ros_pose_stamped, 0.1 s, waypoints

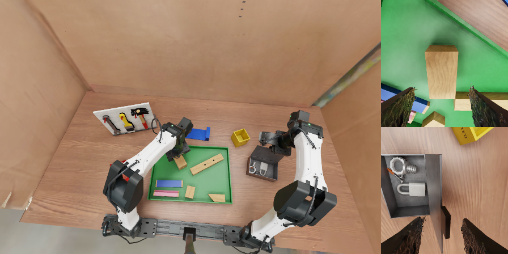R 382 -372 161, 14 -3 -99, 97 -18 15, 42. L 328 87 101, 1 -1 -100, 52 -85 1, 65. Camera 62 10 881, 48 3 -87, 8 -100 1
right_pose: {position: {x: 0.3816, y: -0.3720, z: 0.1609}, orientation: {x: 0.768, y: 0.636, z: 0.047, w: 0.057}}
right_gripper: {position: 0.0423}
left_pose: {position: {x: 0.3280, y: 0.0871, z: 0.1009}, orientation: {x: 0.963, y: 0.271, z: 0.005, w: 0.005}}
left_gripper: {position: 0.0646}

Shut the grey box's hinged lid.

right_pose: {position: {x: 0.3479, y: -0.3656, z: 0.1599}, orientation: {x: 0.766, y: 0.637, z: 0.052, w: 0.071}}
left_pose: {position: {x: 0.3277, y: 0.0869, z: 0.1039}, orientation: {x: 0.962, y: 0.271, z: 0.011, w: 0.012}}
left_gripper: {position: 0.0651}
